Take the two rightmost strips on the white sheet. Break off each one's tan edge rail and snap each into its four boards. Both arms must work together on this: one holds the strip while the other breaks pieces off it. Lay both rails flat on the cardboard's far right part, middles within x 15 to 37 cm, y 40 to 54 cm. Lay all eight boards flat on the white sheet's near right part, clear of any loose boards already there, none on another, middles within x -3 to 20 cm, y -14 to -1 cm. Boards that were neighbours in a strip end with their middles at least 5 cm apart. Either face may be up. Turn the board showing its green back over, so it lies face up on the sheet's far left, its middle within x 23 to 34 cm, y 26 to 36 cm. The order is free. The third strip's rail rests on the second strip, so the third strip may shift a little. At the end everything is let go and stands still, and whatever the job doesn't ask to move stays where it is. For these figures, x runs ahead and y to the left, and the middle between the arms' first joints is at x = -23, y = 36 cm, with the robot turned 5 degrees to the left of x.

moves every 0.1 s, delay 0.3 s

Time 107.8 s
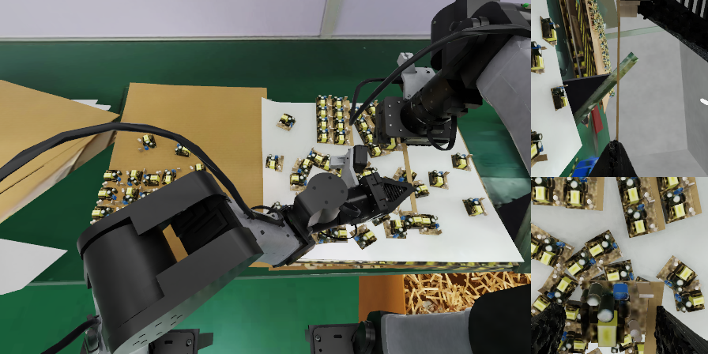C560 R558599325501595530600500494058 L564604302596496528501402482001

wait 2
R500500501500500500460
R500500501500500500460
R500500501500500500461
R500500501500500500477
R500500501500500500478
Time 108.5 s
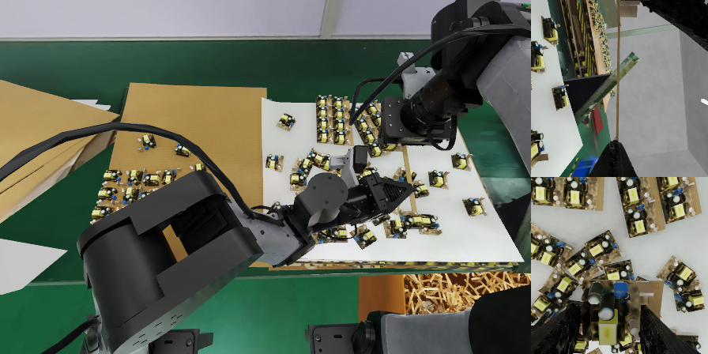C560 R558599324501595530600500494031 L564604302596497528502402482001

R500500501500500500478
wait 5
R500499500500499506490
R501498500500498511490
R500497500501496518490
R499497500501494524490
R499499499500493526490 L499502500
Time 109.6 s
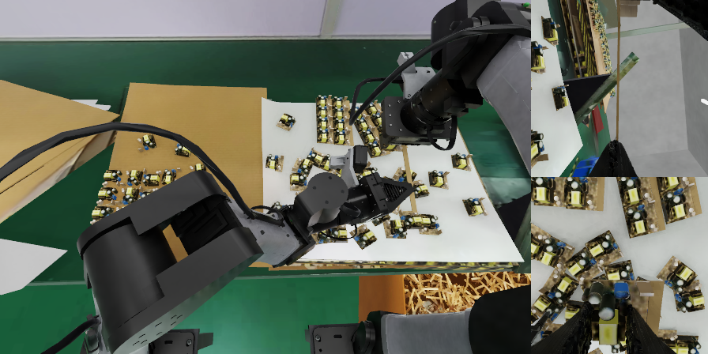C560 R558599325500595530600502494023 L564604302596497528502402482001

R499499499500493527490 L499502500
R496498499501493526490 L499502500
R493496499501493526490 L499502500
R489484497501493518490
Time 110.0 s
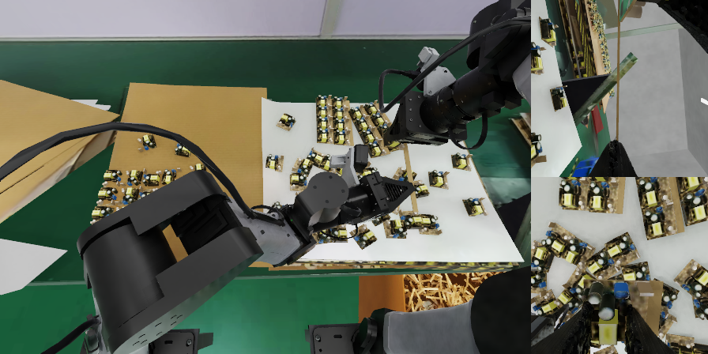C560 R559597324479593532597523496023 L564603302596496528501402482001

R484473495501494511490
R501472496499497503490
R518480495495500499490
R526492495492501498490
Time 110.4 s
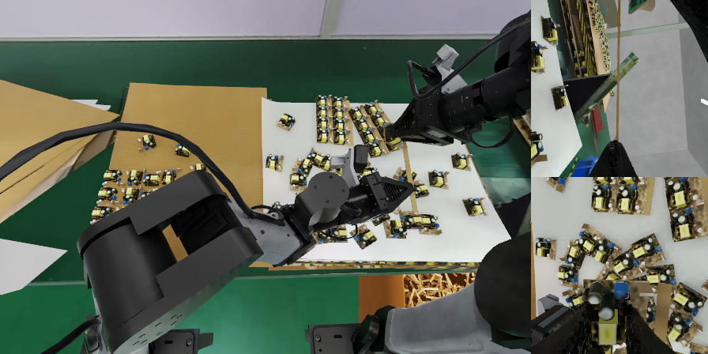C560 R558593325460586532590543500023 L564604302596497528502402483001

R535511495490502495490 L489501500
R539521495489503492490 L479501501
R543524497490503489490 L470500501
R544529499489504488490 L462489504502499499499
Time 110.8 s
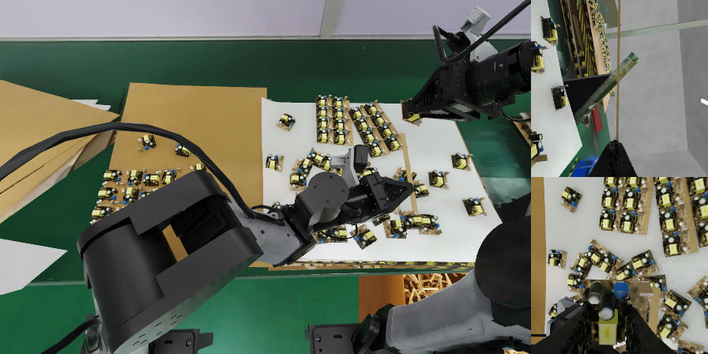C560 R563583328462585536592540500023 L564604302596497528502402483001

R543535500488504488490 L459476504505500498499
R543539501487504488490 L457471504506500498499
R542542502488504487490 L460475507506500503499
R542544504490505486490 L464484509505499508499
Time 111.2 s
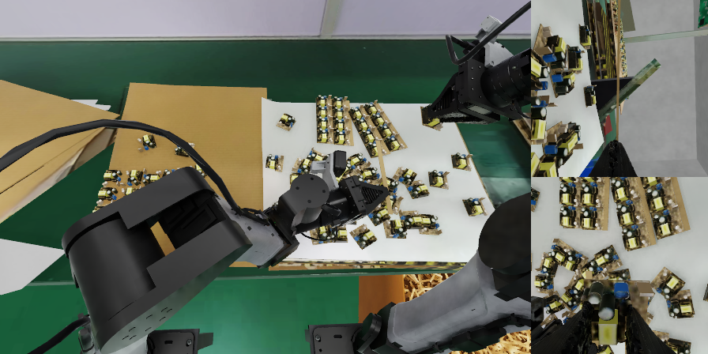C560 R573587329471590532594533493023 L557611304595505531509401488001

R541545504491505485490 L466491510503499513499
R531537500492504490490 L477500503501500512499
R532541501492505491490 L476507504499500514499
R533544502492506490490 L474512505498500516499
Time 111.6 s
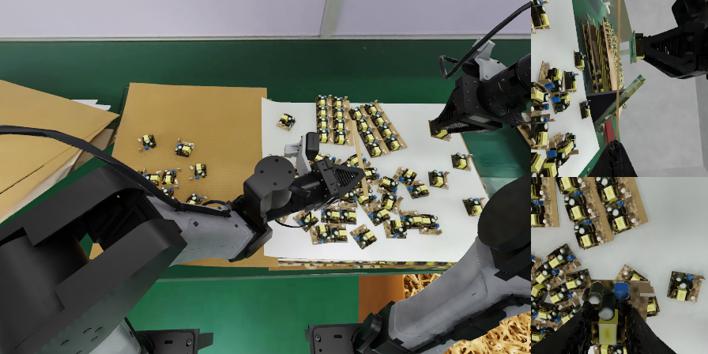C560 R584598330484596523597520486023 L542602310593504536511402482001

R536551502491507489490 L466510511498499518499
R529543500492505492490 L475504506499500513499
R526542503493504494490 L475503507499500513499
R523541506495503495490 L473502510499501514499
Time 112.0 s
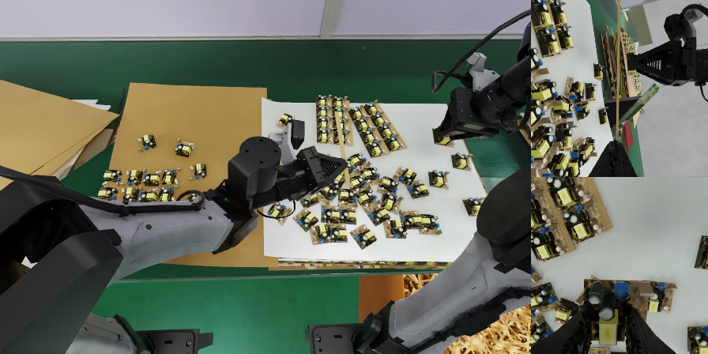C560 R591606332494598520598510483023 L534602314590515540524404483001

R522544507495503496490 L468498515500500515499
R517538502495503498490 L464495517500500515499
R513528497495503499490 L466499514499501516499
R510519493496502499490 L465503512497501516499
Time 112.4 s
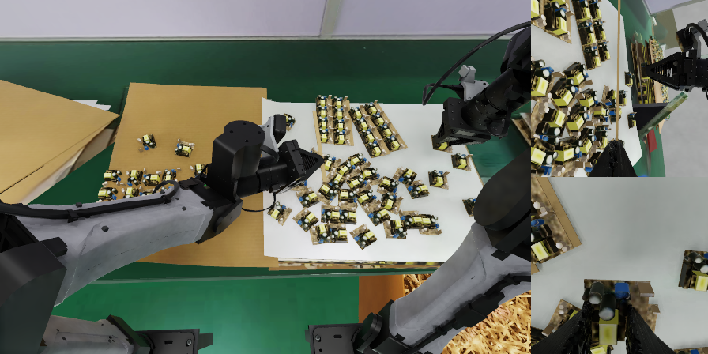C560 R596615335499598517598504480023 L524605319585529543538409486001

R509516491495502499490 L464507512496502516499
R508516490495502499490 L463508511496502515499
R507516490495502500490 L465508511496503515499
R507516490495502500490 L465512511495503514499
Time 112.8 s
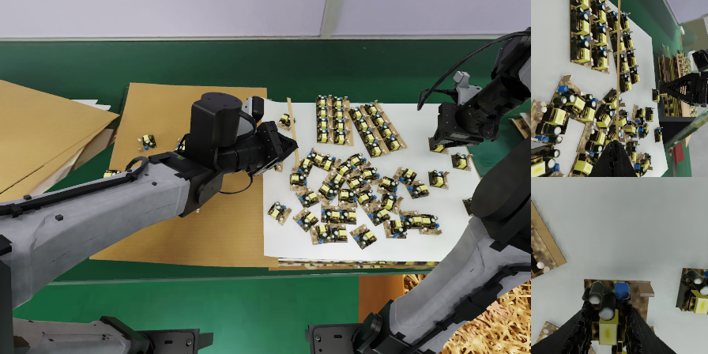C560 R598619338500599517598503480023 L514605326579540547551414489001

R507516490495502500490 L466516512493504514499
R507516490495502500490 L466523512491504513499
R507516490495502500490 L467528511490504513499
R507516490495502500490 L470528509490504511499
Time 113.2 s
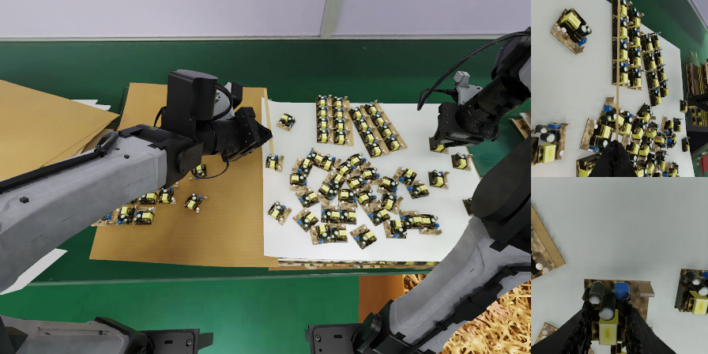C560 R598619338501598517598503480023 L500605334569553549564424492001

R506515491495502500490 L474525507491504510499
R504511494496501500490 L481520505492504507499
R501507497 L490520503493504505499
R500503498 L496520502494503503499
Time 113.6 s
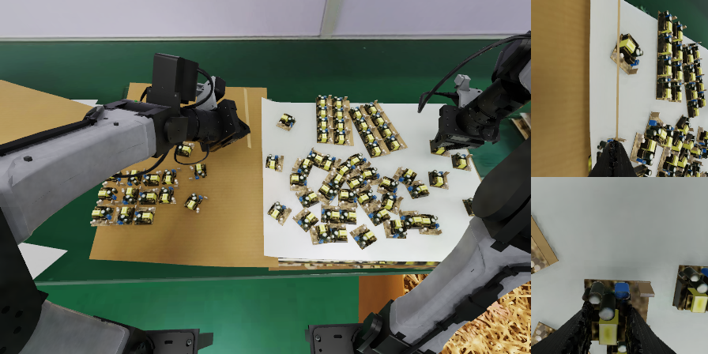C560 R599620337501599516598503479023 L490610340562563546573431496001

R500503498 L500520502495503501499
R500503499 L500517503496502501499
R500503499 L500513504497501500499
R500503499 L500510506
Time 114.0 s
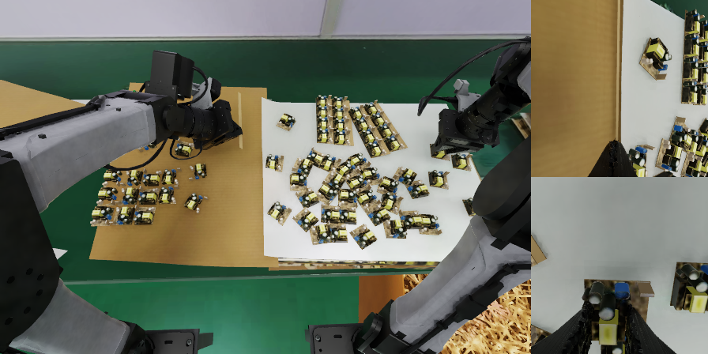C560 R600623336501599514597502478023 L485616344559569542577436498001

R500503498 L500509507
R500503499 L500508509
R499503499 L500507509
R500503499 L500503509
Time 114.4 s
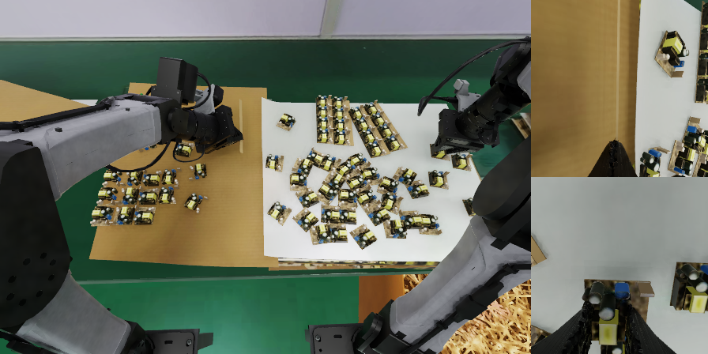C560 R600623336501599514597502478023 L485621344558571539578437499001

R500502499 L500500508
R499502499 L500499507
R500502499 L500499507
R499502499 L500499507
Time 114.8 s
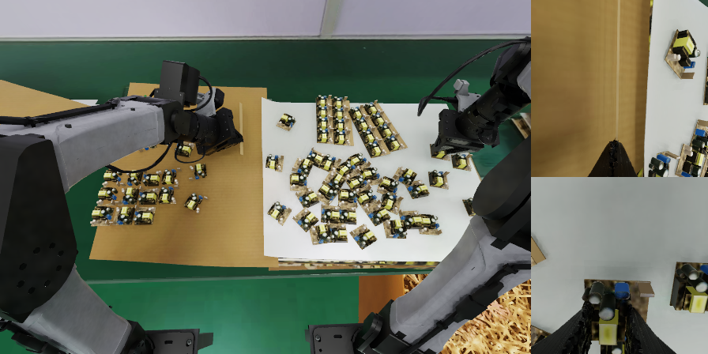C560 R600623335501599514597502478023 L485623344558572538578437500001

R499502499 L500499506
R499502499 L500499506
R499502499 L501499506
R499502499 L501499506
R499502499 L501499506
R499502499 L501499506
R499502499 L501499506
L501500505
L500500503
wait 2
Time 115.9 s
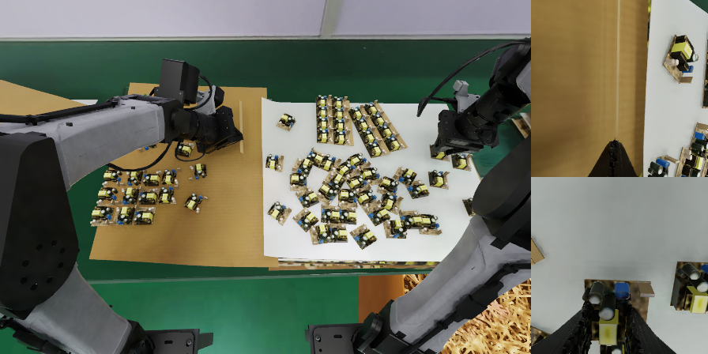C560 R600623335501599513597502478023 L485623346558571539578437500001

L502499500
L502499499
L502500499
L502500499
hold
L502500499
L502500499
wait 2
R500503500 L501505499
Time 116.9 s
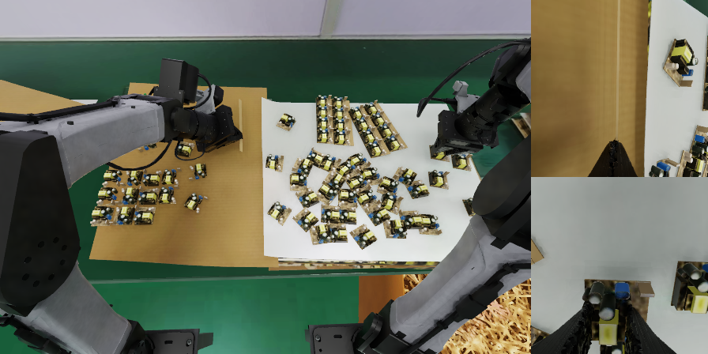C560 R600623335501599513597502478023 L485623346558571540578437499001

R499507500 L501510499
R500510501 L501515499
R501510502 L500517497
R502508503 L500518495
R502505503 L500518493
R502504504 L499518492
